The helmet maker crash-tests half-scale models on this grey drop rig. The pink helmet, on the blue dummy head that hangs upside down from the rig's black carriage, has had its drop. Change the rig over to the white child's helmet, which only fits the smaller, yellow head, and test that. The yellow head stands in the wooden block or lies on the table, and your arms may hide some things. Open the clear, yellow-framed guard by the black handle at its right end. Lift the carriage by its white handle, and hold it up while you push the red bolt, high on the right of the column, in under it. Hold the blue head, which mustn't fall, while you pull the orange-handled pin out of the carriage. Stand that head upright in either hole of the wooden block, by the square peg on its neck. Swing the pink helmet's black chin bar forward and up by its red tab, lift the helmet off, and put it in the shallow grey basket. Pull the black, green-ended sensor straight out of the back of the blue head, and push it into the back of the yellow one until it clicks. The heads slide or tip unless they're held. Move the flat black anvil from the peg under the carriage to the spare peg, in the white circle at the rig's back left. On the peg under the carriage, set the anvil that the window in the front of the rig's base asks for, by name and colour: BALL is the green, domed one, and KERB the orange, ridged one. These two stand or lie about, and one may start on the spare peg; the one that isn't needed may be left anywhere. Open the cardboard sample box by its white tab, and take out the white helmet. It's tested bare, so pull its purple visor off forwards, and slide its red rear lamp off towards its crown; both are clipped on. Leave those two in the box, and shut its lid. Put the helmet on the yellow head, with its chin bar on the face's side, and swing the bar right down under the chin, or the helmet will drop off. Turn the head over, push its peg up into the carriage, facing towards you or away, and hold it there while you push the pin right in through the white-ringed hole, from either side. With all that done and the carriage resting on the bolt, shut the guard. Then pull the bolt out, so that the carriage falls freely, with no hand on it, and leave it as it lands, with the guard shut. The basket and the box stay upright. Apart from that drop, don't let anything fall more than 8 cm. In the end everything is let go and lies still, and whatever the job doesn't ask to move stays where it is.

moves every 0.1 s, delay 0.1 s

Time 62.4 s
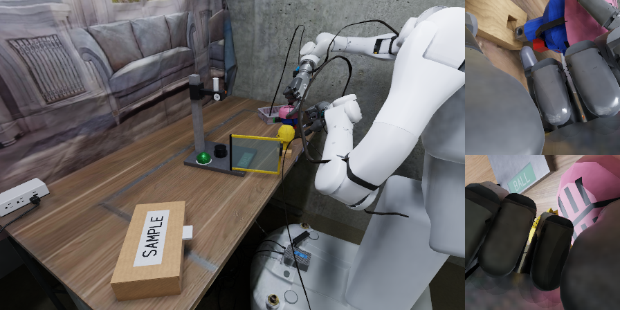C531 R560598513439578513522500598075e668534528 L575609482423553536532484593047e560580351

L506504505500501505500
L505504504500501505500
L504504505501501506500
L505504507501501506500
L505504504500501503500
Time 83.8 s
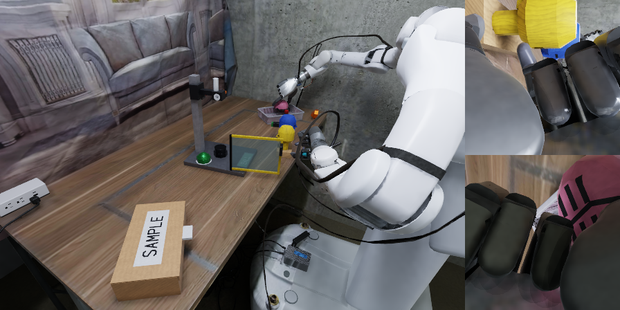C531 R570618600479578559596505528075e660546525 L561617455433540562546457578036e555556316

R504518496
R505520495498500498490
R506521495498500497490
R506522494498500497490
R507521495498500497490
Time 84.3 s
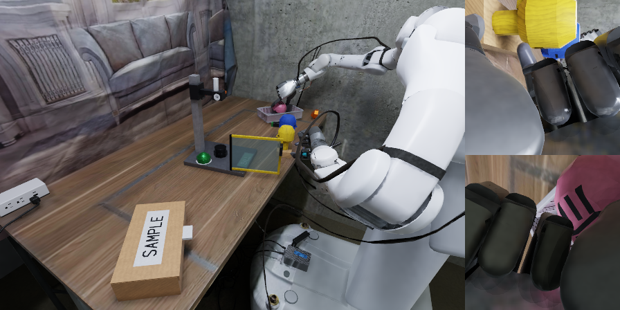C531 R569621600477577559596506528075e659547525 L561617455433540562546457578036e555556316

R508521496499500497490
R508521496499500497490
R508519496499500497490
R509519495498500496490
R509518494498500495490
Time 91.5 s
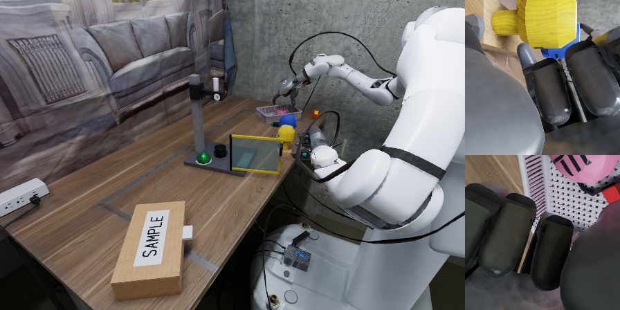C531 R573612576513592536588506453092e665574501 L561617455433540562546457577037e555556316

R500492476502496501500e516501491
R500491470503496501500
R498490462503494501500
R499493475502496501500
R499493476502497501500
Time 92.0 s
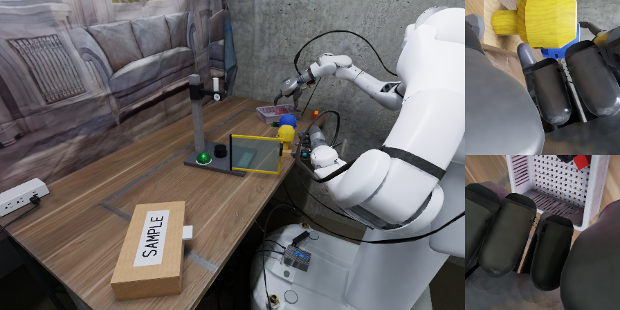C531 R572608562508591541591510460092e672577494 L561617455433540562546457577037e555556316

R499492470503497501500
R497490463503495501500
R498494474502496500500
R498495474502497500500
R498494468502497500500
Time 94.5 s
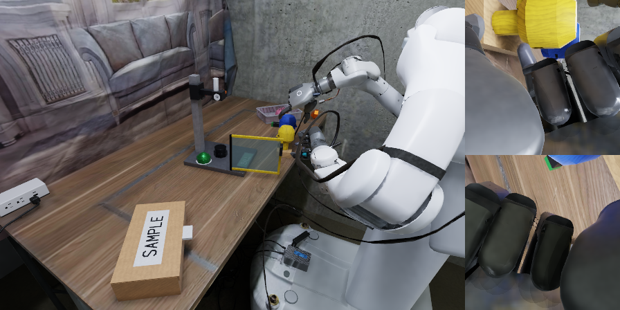C531 R565598491501581558598512482092e678583466 L561617455433540562546457577037e555556316

R494498465500497499500e489506475
R495499471500498499500e489505473
R496499481
R498500484500498499500
R499500486
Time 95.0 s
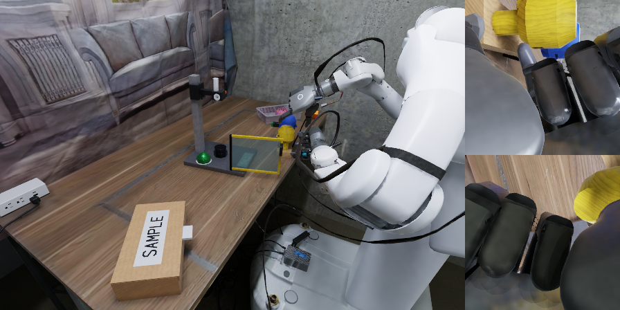C531 R563598480501581559598510484092e675585457 L561617455433540562546457577037e555556316

R498499487e496500474
R498499490501499500500e496499469
R500502489
R499501490
R498500490500499499500e497498480
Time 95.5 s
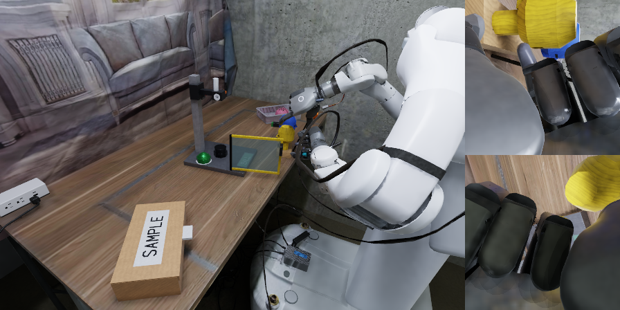C531 R563597475500580560598510486092e674585449 L561617455433540562546457577037e555556316

R499500492e496497476
R500501493
R501501497
hold
hold
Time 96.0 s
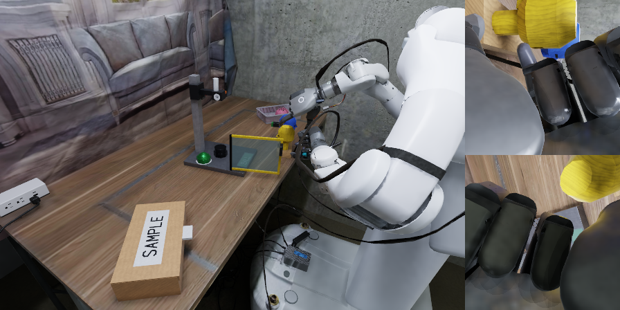C531 R562597473501580560599509486092e673584444 L561617455433540562546457577037e555556316

hold
R491508504503501500500
R484515509505502500500
R487513505503500499500
R493511507502500499500e497499491
R495511510e500498490
R499515510
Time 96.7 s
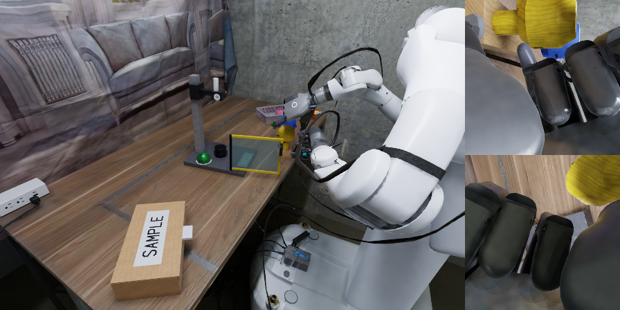C531 R557603477502577564598510485092e671585444 L561617455433540562546457577037e555556316

R500512509
R501509509
R501507507
R501507507e503499497
R501507506e503499497
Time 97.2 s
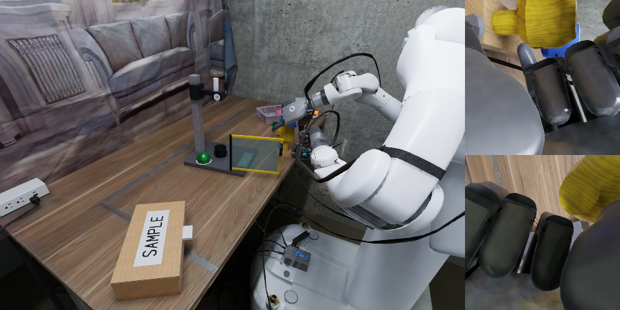C531 R557607480502576564598510485092e672584444 L561617455433540562546457577037e555556316

R502508506
R501507506
R501504505
R501502503
hold
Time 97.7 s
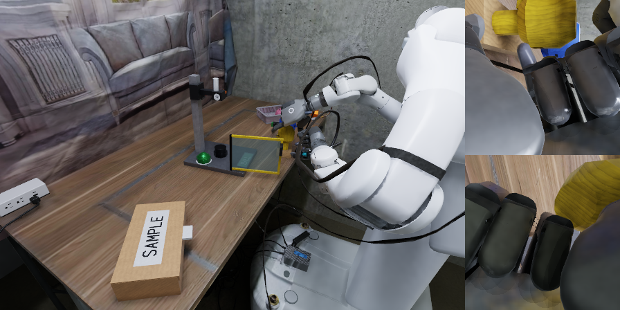C531 R557609482503577564598510485092e673584444 L561617455433540562546457577037e555556316

hold
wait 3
R500500500501500500460
R500500500501500500460
R500500499500500500460
R500500498500500500460
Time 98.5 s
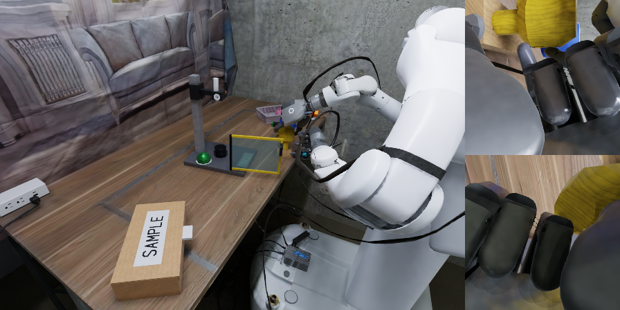C531 R557609483503576565598510484066e673584444 L561617455433540562546457577037e555556316

R500500498500500500460
R500500498500500500460
hold
hold
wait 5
R499489500
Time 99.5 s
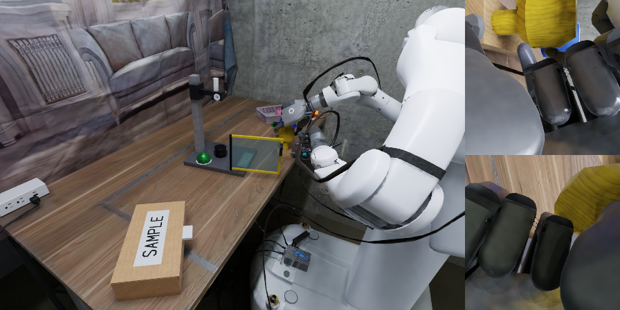C531 R557609482503576565598510484066e673584444 L561617455433540562546457577037e555556316

R499478500
R497473501500496501490
R496474502500492502490
R498484505500487502490
R499491508501484502490
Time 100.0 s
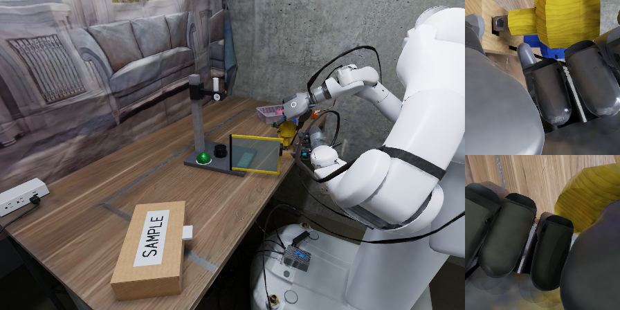C531 R557601479495577563600509497066e669585446 L561617455433540562546457577037e555556316

R501496512502483501490
R501496512502482501490
R500496513502482501490
R500497514503483500490e506498559
R500498513502483500490e511493569
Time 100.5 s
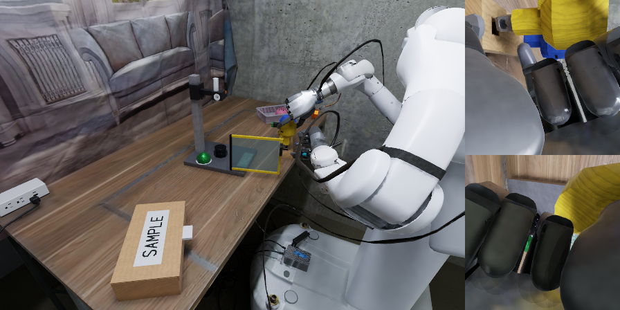C531 R557601479472577557594510532066e670585461 L561617455433540562546457577037e555556316

R499498512502482501490
R498497510502482501490
R498497509502482500490e504481554
R497496509501481501490e505475557
R497497509501481501490
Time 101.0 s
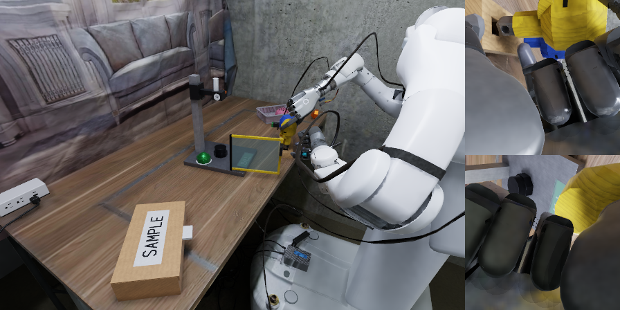C531 R557601480453577544577510563066e673578488 L561617455433540562546457577037e555556316

R498497508501482501490
R497496506501482501490e498471542
R497496505501481501490e500462548
R497498505501480500490
R498499502500480500490
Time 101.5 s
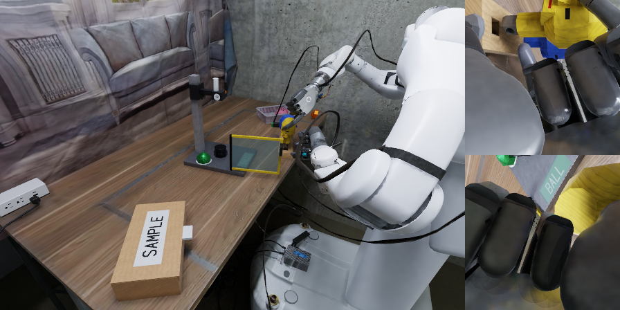C531 R557601481441576526550510586066e672564509 L561617455433540562546457577037e555556316

R496497502500481501490e490459536
R497497501500481501490e488458534
R498499502501481500490
R497500501501484500490
R496498501500487500490
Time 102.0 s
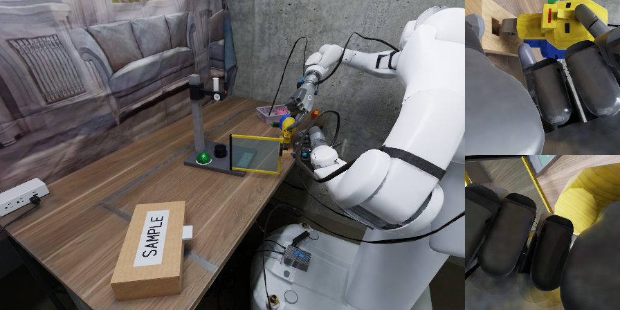C531 R556601482435576505520510598066e667549522 L561617455433540562546457577037e555556316

R497497500500493500490
R497497501e497493504
R498497500e501495502
R498498501
R498497501
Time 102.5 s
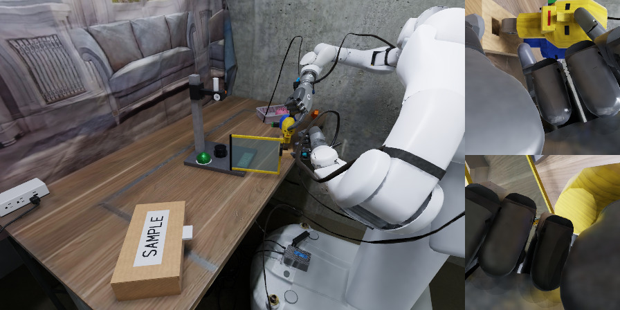C531 R556601482436577501514510599066e664546524 L561617455433540562546457577037e555556316

R498497501
R498497501
R498497501
R498497501
R499498501
R499498500
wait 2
R499501498500499499490
R499503497500498498490
R499505497
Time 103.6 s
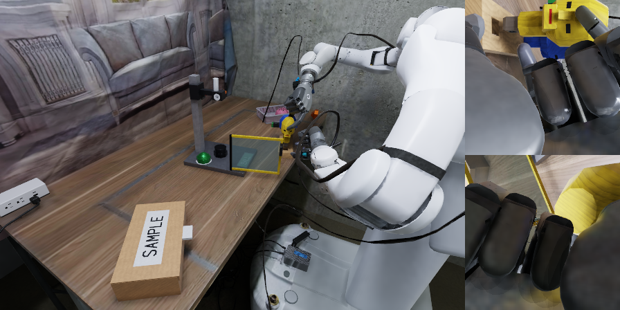C531 R555601482436577501513509599066e663546525 L561617455433540562546457577037e555556316

R500505498e496495503
R500506498e499493504
R500506500
R501507500
R501506500
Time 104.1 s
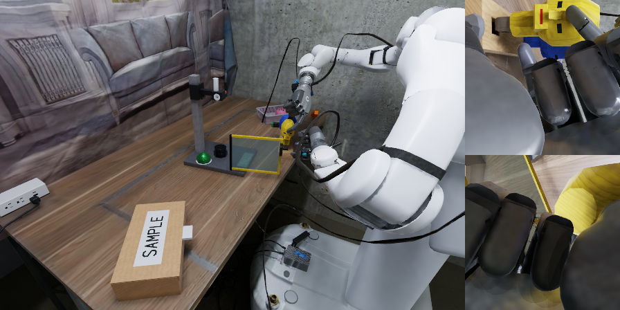C531 R555603481436577500512510599066e662545525 L561617455433540562546457577037e555556316

R501508499
R501511499
R502512500
R502512500e499498501
R501509500e499496502
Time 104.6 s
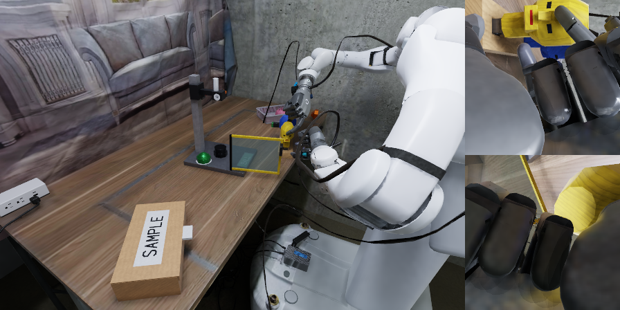C531 R555607481436577500512510599066e662546525 L561617455433540562546457577037e555556316

R501508500
R501508500
R501507500
R501505500
R501504500
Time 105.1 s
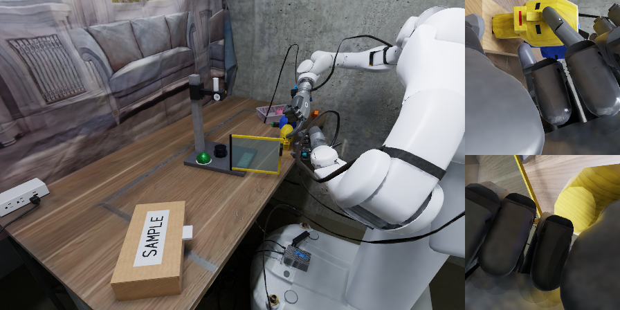C531 R555609481436577500512510599066e662545525 L561617455433540562546457577037e555556316

R501503500
R501502500
R501502500
R501502500
R501502500
R501502500
R501502500
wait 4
R501501500500500499528
R501501500500500499528
R501502500501500499522
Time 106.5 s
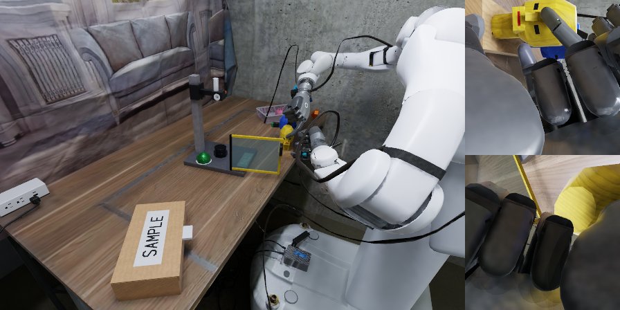C531 R555610481437578500512510599085e662545525 L561617455433540562546457577037e555556316

hold
R499498499
R499498498
R499498498
R499498499
R499498499
R508488499
R516478499
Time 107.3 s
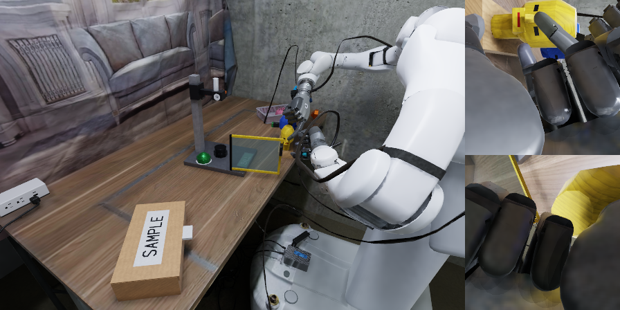C531 R557609481437578501513509599088e664543525 L561617455433540562546457577037e555556316

R518475500499506500500
R517477499499512500500
R513487498499516498500
R508494497499517498500e524514486
R506497497498518498500e522533480
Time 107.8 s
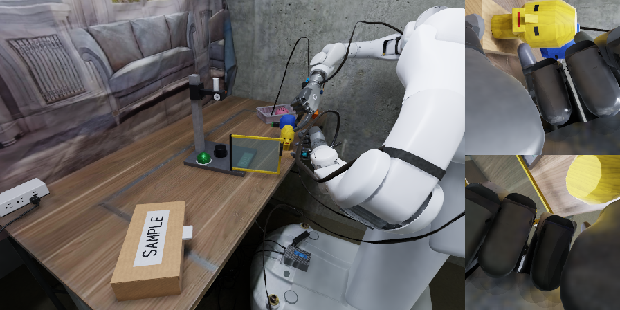C531 R563601481441580512534510594088e675536524 L561617455433540562546457577037e555556316

R505495496497519498500
R504494498498519498500
R505496497498518498500
R504496496497518498500
R504496496497518498500
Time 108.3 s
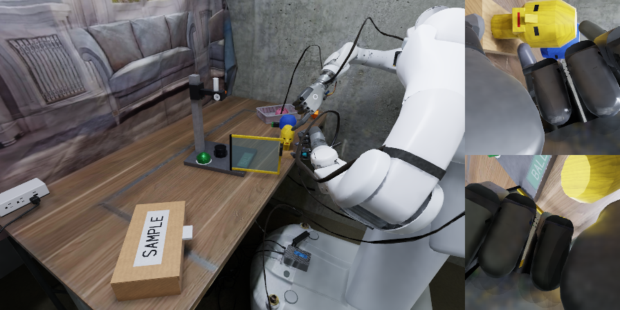C531 R565600480452583527564513576088e684547515 L561617455433540562546457577037e555556316

R504496495498518498500
R504496495498518498500e514515482
R504496493497518499500e512516482
R504495493497518499500
R506496491496518498500
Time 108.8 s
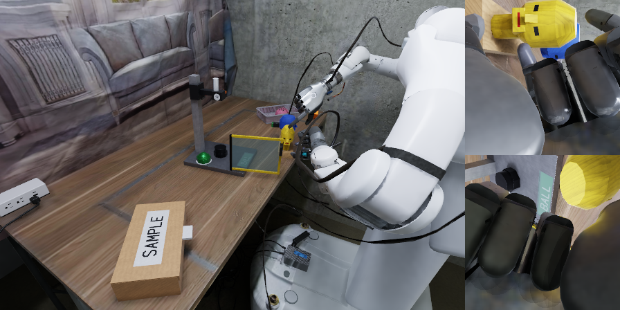C531 R567598480466586539586512549088e690554507 L561617455433540562546457577037e555556316

R505497491496517498500
R504497491496517498500
R504497491497518498500
R503496490497518498500
R502495488496517498500
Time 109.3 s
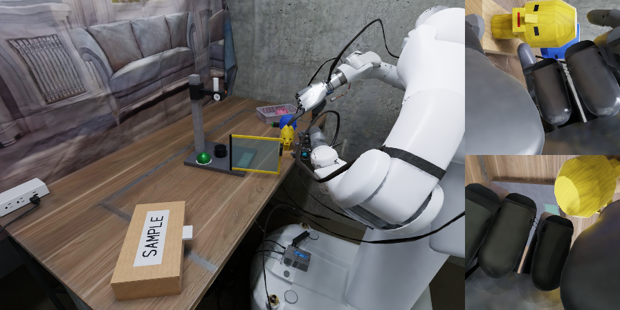C531 R570598480485588544598509516088e691562499 L561617455433540562546457577037e555556316

R502495488496516499500
R501495489496516499500
R501496489496513499500
R499496490497510499500
R499497493498504500500
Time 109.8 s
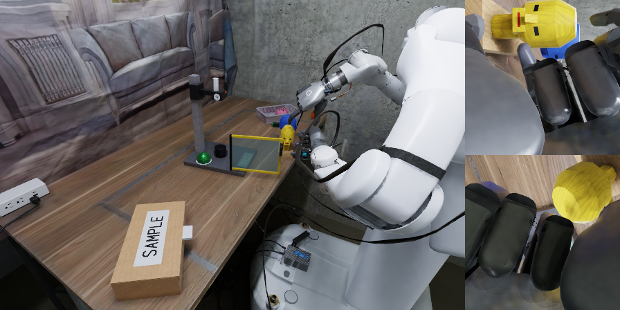C531 R571597478500590543599506488088e685572491 L561617455433540562546457577037e555556316

R498497494
R499498498
hold
hold
R499498500
R499498500
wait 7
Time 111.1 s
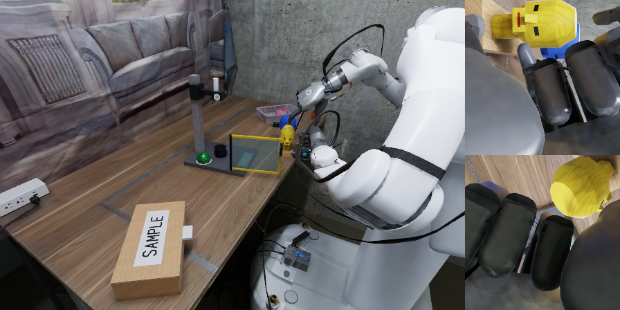C531 R571596476499591541599506488088e681575489 L561617455433540562546457577037e555556316

R490505500503501501500
R480511499505502501500
R475519496505502501500
R476521496505501501500
R481520496504500500500
R488518499e496507485
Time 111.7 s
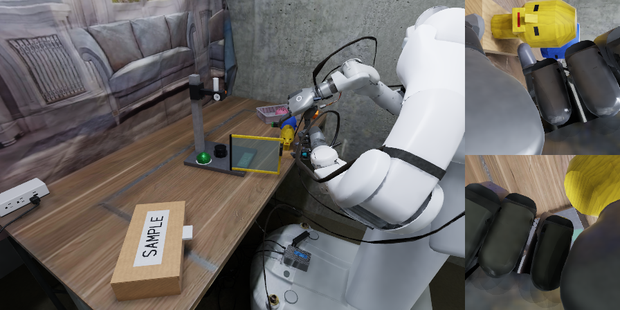C531 R560603478498586551598511484088e676580485 L561617455433540562546457577037e555556316

R494516502e503504487
R499515505500501499500
R501512506
R501509504
R501509504
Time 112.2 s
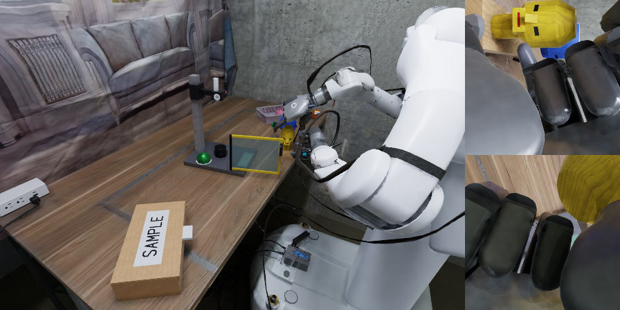C531 R558608479498586551598511485088e676581481 L561617455433540562546457577037e555556316

R501509504e506501492
R502509504e506501491
R502509504
R501508503
R501505502
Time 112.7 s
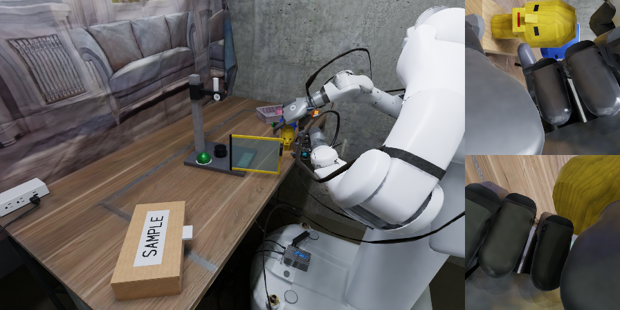C531 R558611481498586551598511485088e677581480 L561617455433540562546457577037e555556316

R501503501
R501502500
R502502499
R502502499
R501502499
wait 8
R501501500500500500460
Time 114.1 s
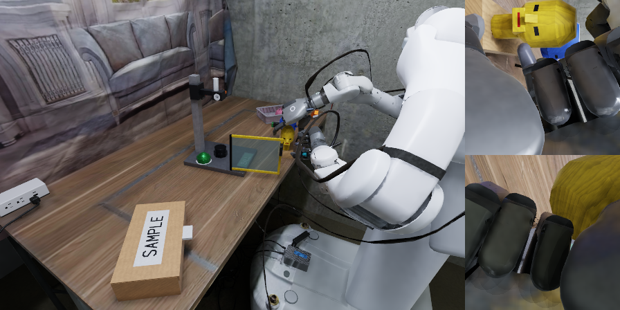C531 R558611481499586551598511484088e678581479 L561617455433540562546457577037e555556316

R501500500500500500460
R500500500500500500460
R500500500500500500460
R500500500500500500460
R500500500500500500460
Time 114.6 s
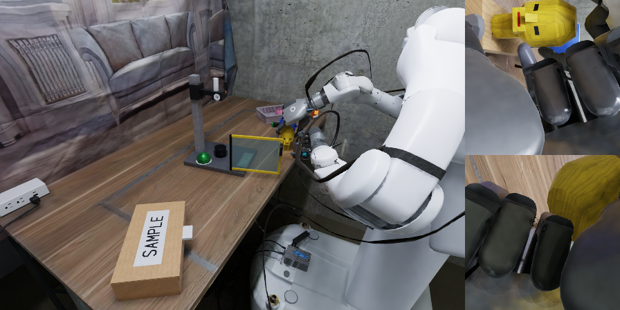C531 R558612481499586551598511484055e678581479 L561617455433540562546457577037e555556316

hold
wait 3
R500489500
R500477500
R497472501501496502490
R495474502501492503490
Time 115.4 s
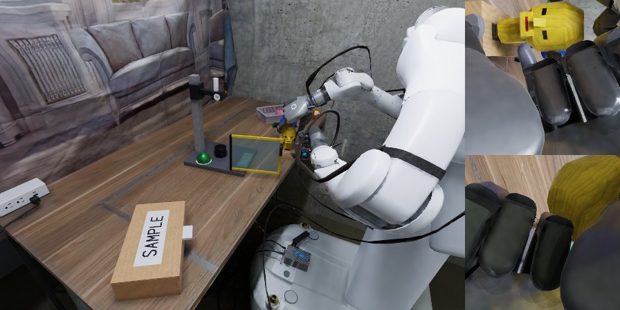C531 R559607480499586550599509486055e677580482 L561617455433540562546457577037e555556316

R497484504501486502490
R497491506501482501490e511482529
R499495509502481501490e512479531
R499496509502482501490
R500497509502482501490
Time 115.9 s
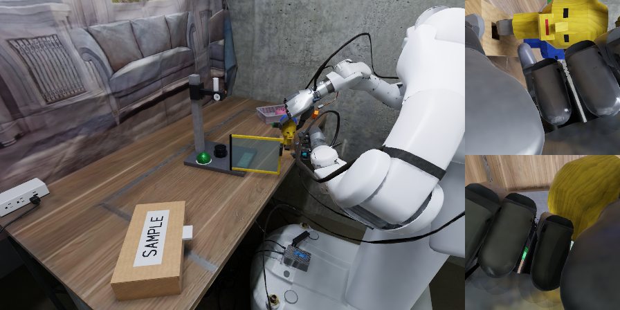C531 R558603479482587547598511518055e679573495 L561617455433540562546457577037e555556316

R499497508501481501490
R499498508501481500490
R498497509502481500490
R497496508501481501490
R497496507501481501490
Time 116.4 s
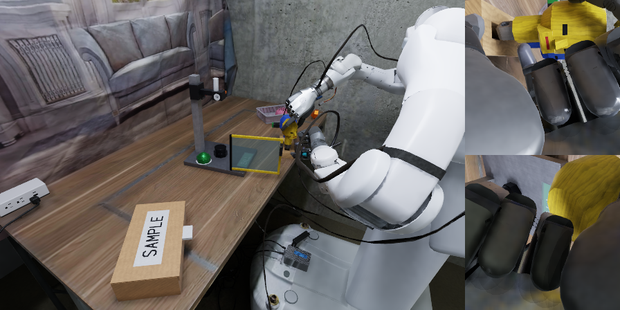C531 R558603479467587537585511551055e679561508 L561617455433540562546457577037e555556316

R497497507501481501490
R497496506501481501490
R497497506501481501490
R497498504500480500490
R497498503500480500490
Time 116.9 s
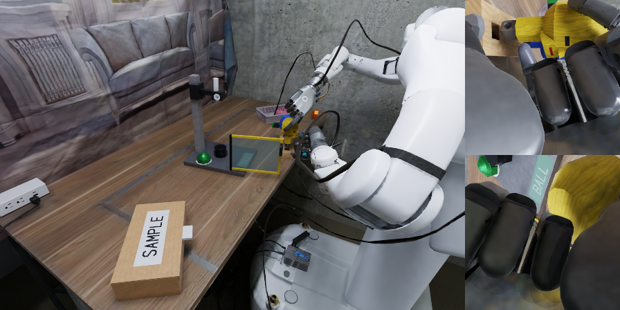C531 R558603480455586523562511578055e672554517 L561617455433540562546457577037e555556316

R497497503500480501490e477478521
R497496501500480500490e477474521
R498497501500480500490
R498497500500480500490
R498498500500480500490
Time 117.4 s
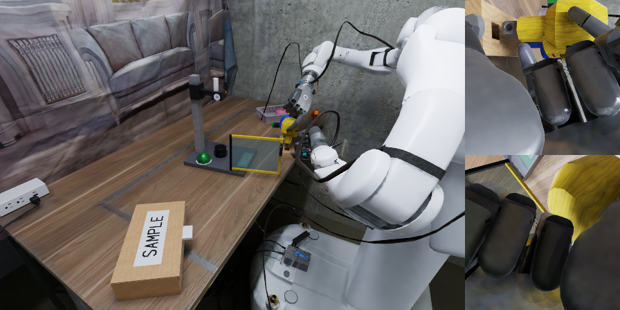C531 R558603482450586506530511595055e661546525 L561617455433540562546457577037e555556316

R498497498499484500490e478482512
R498497498499487500490e483481511
R499498500500493500490
hold
R500498499
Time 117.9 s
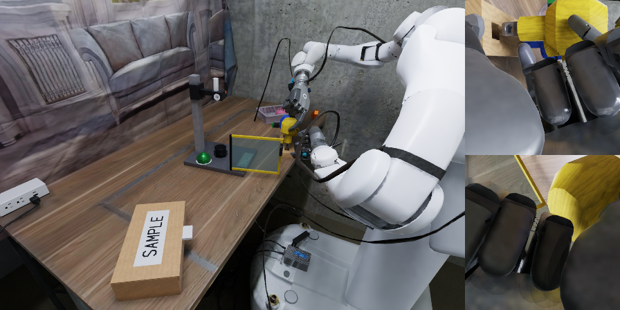C531 R557603481450586496513512599055e653542528 L561617455433540562546457577037e555556316

R499498501
R499498500
R499498500
R499498500
R500498500
R499498500
R499498500
R500498500
R500498500
R499498500
R499498500
R500498500
R500497499
R499497499
R500500497498498501490
R501502495497496502490
R502504496498497501490
R502505498
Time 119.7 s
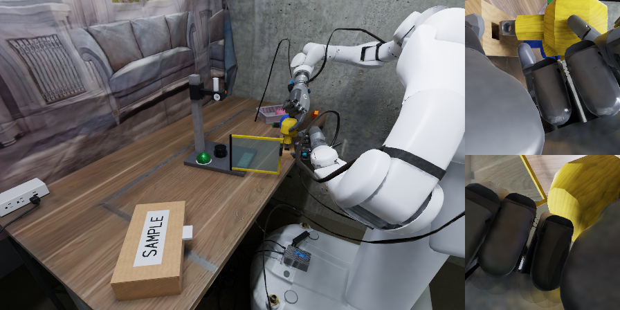C531 R557604480448585493509514599055e653541529 L561617455433540562546457577037e555556316

R501505499e500494503
R500505499e500493503
R500506501
R500507501
R500510500
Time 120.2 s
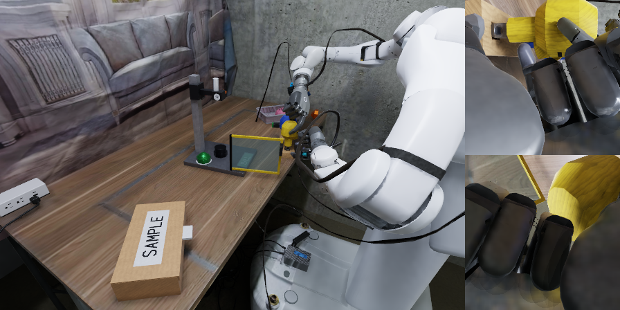C531 R557606480448585492509515599055e653540529 L561617455433540562546457577037e555556316

R502512500
R504513500
R505516500
R507519499
R508519499501500497490e500499501
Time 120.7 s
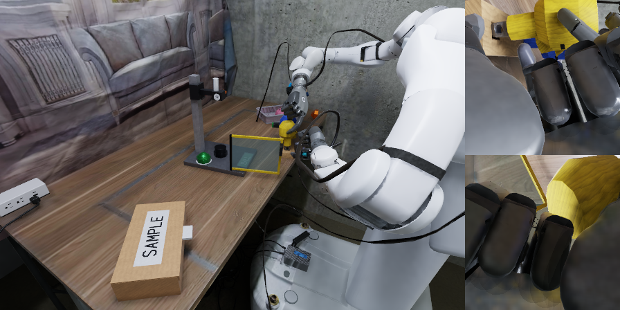C531 R555606480445583492508515598055e653541529 L561617455433540562546457577037e555556316

R511519499501500496490e500498501
R513519498501500495490
R513518498500500495490
R514518498500500495490
R514518498501500494490
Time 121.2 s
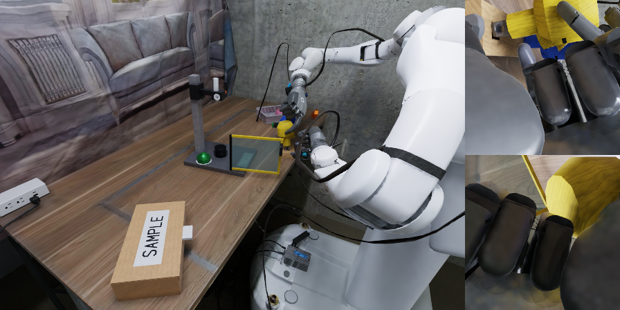C531 R554606480444582492508516598055e653540529 L561617455433540562546457577037e555556316

R514518498501500494490
R515518498501500495490
R515518498501500495490
R515518498501500495490
R515518498501500494490
